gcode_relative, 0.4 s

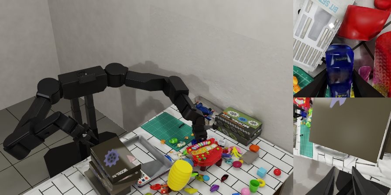R 515 -81 156, 22 64 -74, 28 -77 -58, 29. L 643 486 23, 15 9 -98, 93 -36 11, 40. Base. Camera 1677 -375 1225, -74 37 -56, 45 89 0

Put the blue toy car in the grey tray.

T1 G91 G1 X0.0 Y0.0 Z0.0 A0.0 B0.0 C0.0 S29.9
T2 G91 G1 X1.1 Y-1.7 Z-0.2 A0.0 B-0.1 C-0.1 S24.9
